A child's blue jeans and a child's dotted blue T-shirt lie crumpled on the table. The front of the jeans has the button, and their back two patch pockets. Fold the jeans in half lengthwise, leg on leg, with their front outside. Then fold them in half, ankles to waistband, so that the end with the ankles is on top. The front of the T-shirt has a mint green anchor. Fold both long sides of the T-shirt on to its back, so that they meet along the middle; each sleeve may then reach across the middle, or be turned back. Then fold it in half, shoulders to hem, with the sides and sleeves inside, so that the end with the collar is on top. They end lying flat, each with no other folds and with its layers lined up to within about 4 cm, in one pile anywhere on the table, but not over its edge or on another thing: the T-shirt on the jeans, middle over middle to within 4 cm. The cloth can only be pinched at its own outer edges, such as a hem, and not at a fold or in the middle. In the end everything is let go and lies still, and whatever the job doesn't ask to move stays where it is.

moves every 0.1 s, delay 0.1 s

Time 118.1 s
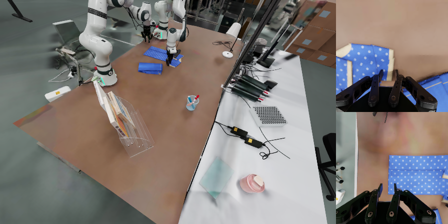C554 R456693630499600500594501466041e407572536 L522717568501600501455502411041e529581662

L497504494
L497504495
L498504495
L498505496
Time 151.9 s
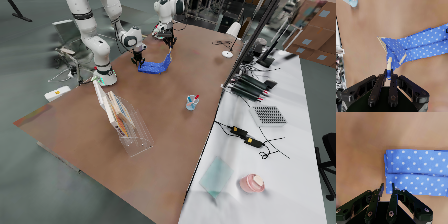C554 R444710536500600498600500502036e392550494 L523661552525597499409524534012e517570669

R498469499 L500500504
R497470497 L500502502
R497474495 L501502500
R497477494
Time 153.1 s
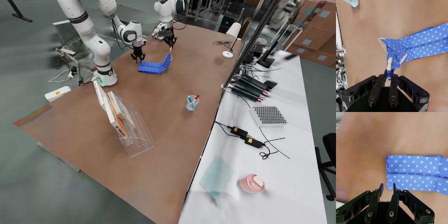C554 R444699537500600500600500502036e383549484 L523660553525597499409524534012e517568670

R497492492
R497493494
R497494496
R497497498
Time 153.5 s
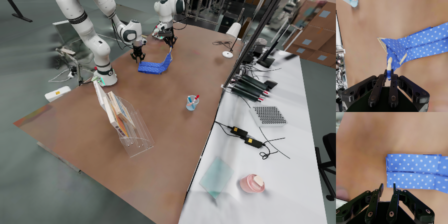C554 R444698536500600500600500502036e382549482 L523660553525597499409524534012e517568670

R498499499
hold
hold
hold
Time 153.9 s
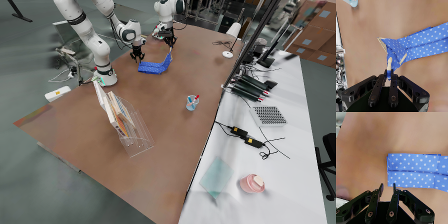C554 R443697535500600500600500502036e379549480 L523661553525597500409524534012e517569670

R501501501
R501501501
R501501501
R501501501
R501501501
R501501501
R501501501
R501501501
R504500492500500500505 L487495502
R507499483500500500505 L474490504
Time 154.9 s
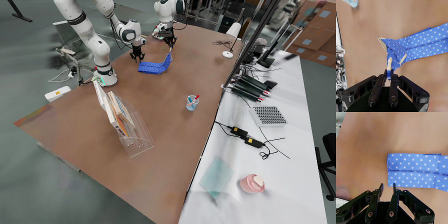C554 R443697535500600500600500502036e379549480 L522660553525597499409523534012e517569670

R510497475 L463485506500499499490
R510496470 L458481509500497498490
R509494467 L457480511499493498490
R507493467 L458480512499491498490
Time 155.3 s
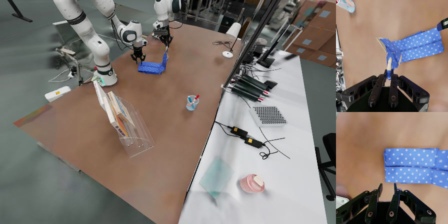C554 R447697528500600498600500500041e379549479 L509657552523597498409522535012e513568669

R506492468 L460483512499490497490
R505491468502497500500 L461486512499489497490
R504491469502497500500 L460490511499489495490
R504491469502497500500 L460493510500489493490
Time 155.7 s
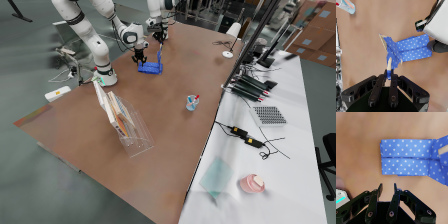C554 R450696520500600498600500500041e377550477 L497654553524597498407524528012e509568669

R504491470503498500500 L460497509500489491490
R504492470503498500500 L461501505499489490490
R504492470503497500500 L464507502499489488490
R504492470502497500500 L466511500499489488490
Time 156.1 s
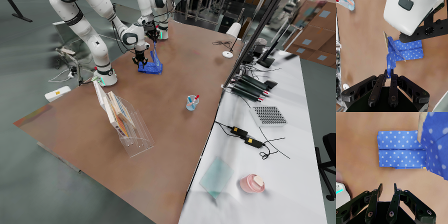C554 R454694510500600498600500500041e374550474 L481654557530595502406529520012e501570666

R504492470502497500500 L467514498499489488490
R504492471503497500500 L468516497498490488490
R505492471503497500500 L470519496497490488490
R506491471503497500500 L470521496497490487490
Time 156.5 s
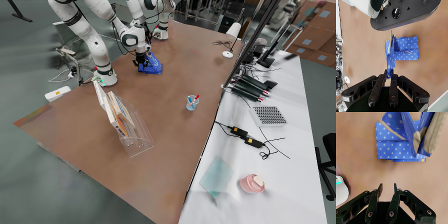C554 R456693502500600498600500500041e372551473 L469658558536593504407536513012e495575661

R507491471502498500500 L472524496497489487490
R508491472502498499500 L473526495497490487490
R509491472502497499500 L475528495496490487490
R509491471502497500500 L477530494496490487490
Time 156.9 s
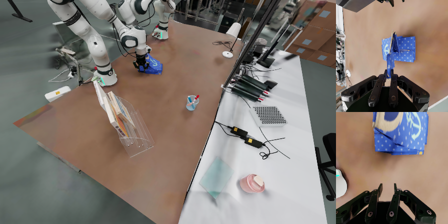C554 R459692492500600498600500499041e370551471 L458668559545589507411545505012e484585655

R508491471502497500500 L479532494496490487490
R509491471502497500500e493503489 L481533493495490488490
R509492471502497500500e495503489 L483535493495490488490
R509492471502497500500 L485535493495491487490
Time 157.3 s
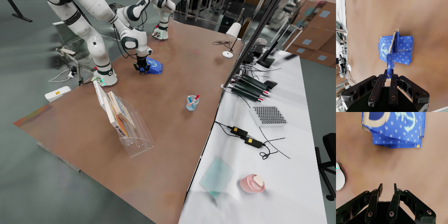C554 R461690484500600498600500500041e369551471 L451678560552585510415552499012e476595651

R509493472503497500500 L488536493494491487490
R509493472502497500500 L489538492494491488490
R509494471502497500500 L492539492494493491490
R509494470 L494540492494495493490
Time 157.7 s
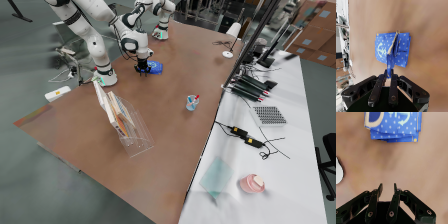C554 R464688474500600499600500500041e369552469 L445692560559580513420560492012e466612649

R508496473 L498533492495496495490
R507497477 L501526493495497496490
R505499483 L502517493495498496490
R504499488 L502511494496498496490e493522502
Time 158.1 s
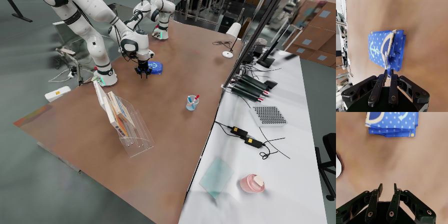C554 R467687468501600499600499500041e370552468 L444703560560579513422561489012e462624649

R502500492 L502506494496499497490e494517502
R501500495 L499504496497499498490e496512502
R500500497 L498503498498500499519
R500500497 L499502498498500499519
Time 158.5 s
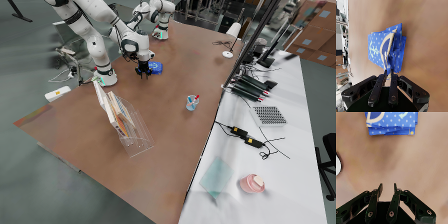C554 R467687466500600499600500500041e371552468 L445703559561578512423562487012e460627650

R500500498 L500502499498500498518
L500500498498500498509e500503500
L498489497498500501505
L497480497497500503505
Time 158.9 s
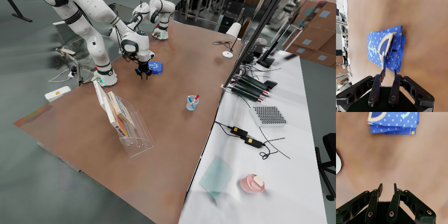C554 R467687465500600499600500502041e371552468 L444704559561578512423562488031e460628650

R500500502 L497474497497499504500
R500500503 L500471498498499504500e516458496
R501500503 L501472501499500503500
R501500503 L501477502
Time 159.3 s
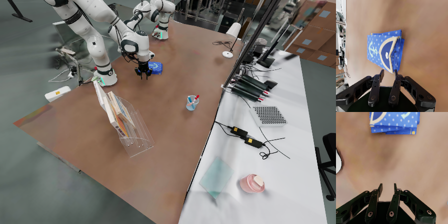C554 R467687465500600499600500503041e371552468 L442699557556582511419557486035e462623649

R501500502 L502481504499500501500
L502483504e513467499
L502484504499500501500
L502484503e514468500
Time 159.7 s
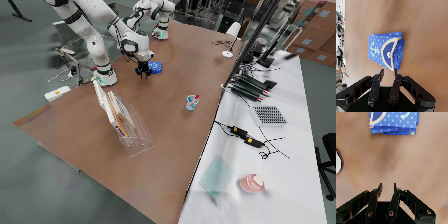C554 R467687466500600500600500502041e371552468 L442696557555583511418556486035e463619649

L503485503499501501500
L503488503e511474500
L504491504
L504492505
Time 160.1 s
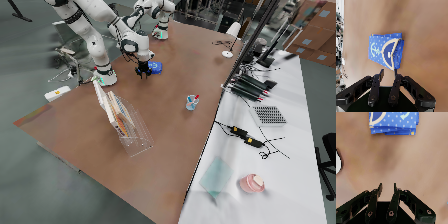C554 R467687466500600500600500502041e371552468 L441694557553584510417554486035e464617649

L504493505
L504493504
L504494505
L504498506
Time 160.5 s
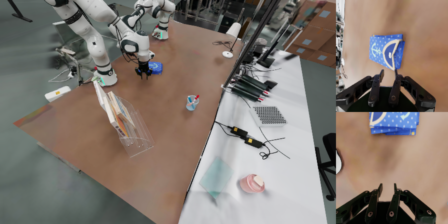C554 R467687466500600500600500502041e371552468 L441692556552585510417553485035e466614649

L503504507
L501508506
L500509504
L500506502
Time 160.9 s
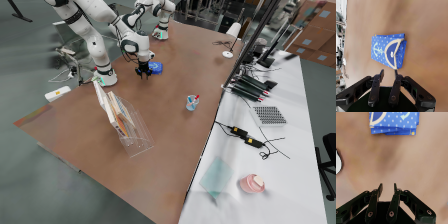C554 R467687466500600500600500502041e371552468 L442691558554584510417555486035e467611649

L500502499
L500500498
L500499497
L500499498
L499499498
L499499498
L499499498
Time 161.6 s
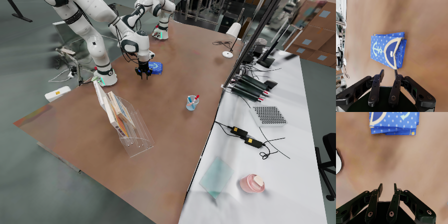C554 R467687466500600500600500502041e371552468 L443692558554584510418555486035e467611649

hold
hold
L499502501
L499503501
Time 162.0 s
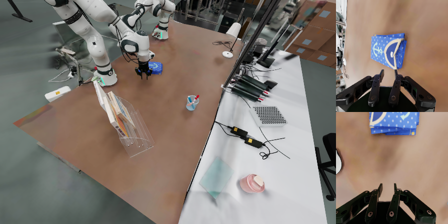C554 R467687466500600500600500502041e371552468 L442691557554584509417555485035e467611649

L499503501
L500485506499500506525
L501482507499500507525
L504462514498500514522
L508446522497499519513
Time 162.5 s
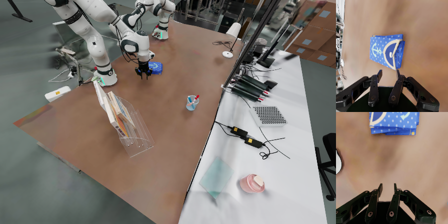C554 R467687466500600500600500502041e371552468 L441690557550586508415551486052e470607649

L512434530497498523500
L517427537496498524500
L520428542496499523500
L519453539498500515500
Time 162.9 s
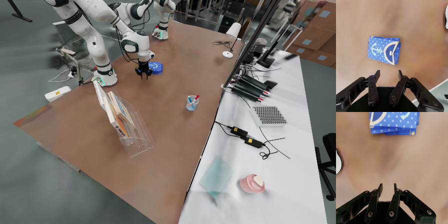C554 R467687466500600500600500502041e371552468 L440671558526596505405527483061e484587654

L518478533499500506500
L512500526
L504510520
L501510515
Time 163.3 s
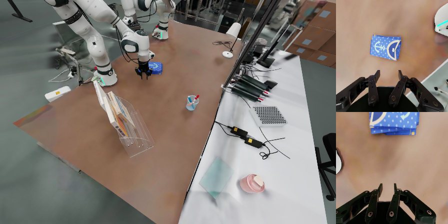C554 R467687466500600500600500502041e371552468 L444661564519598502403519483061e493573663

L502505511
L505500508
L505498506
L504498504
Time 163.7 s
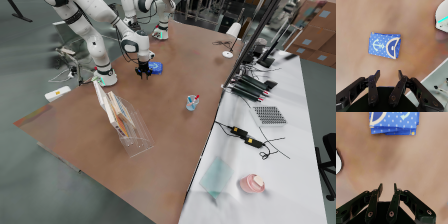C554 R467687466500600500600500502041e371552468 L444662566517598503403517483061e493572664

L501499502
hold
L498502499
L498502498
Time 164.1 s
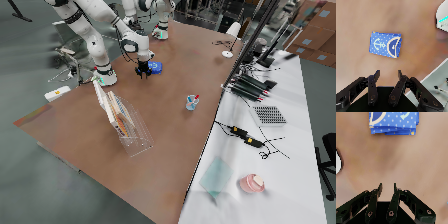C554 R467687466500600500600500502041e371552468 L445662567518598503403518483061e494571665

L499502498
L499501498
L498501498
L498501498
L498501498
L498501498
L498501498
L498500498
L498500498
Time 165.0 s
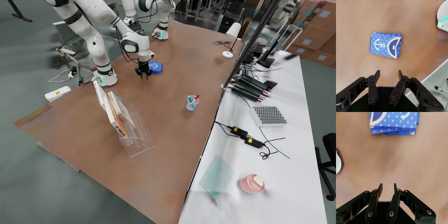C554 R467687466500600500600500502041e371552468 L445662567518598503403518482061e493571665

L499500498
L499500498
hold
hold
hold
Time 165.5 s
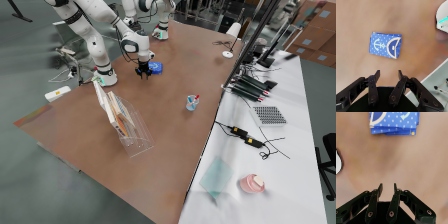C554 R467687466500600500600500502041e371552468 L444662567517598503403517482061e493571665

hold
hold
hold
L501500501
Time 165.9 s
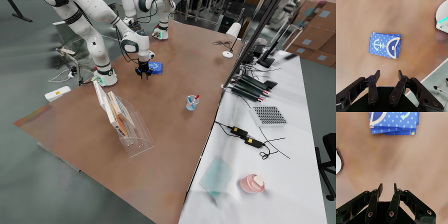C554 R467687466500600500600500502041e371552468 L444662567517598503403517482061e493571665

L502500501
L502500501
L502500501
hold
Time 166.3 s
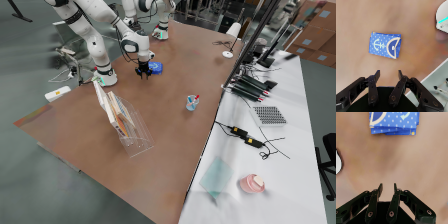C554 R467687466500600500600500502041e371552468 L444662567517598503403517482061e493571665

hold
hold
hold
hold
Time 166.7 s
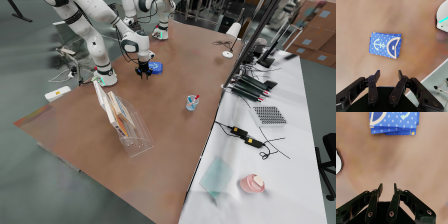C554 R467687466500600500600500502041e371552468 L444662567517598503403518482061e493571665

done
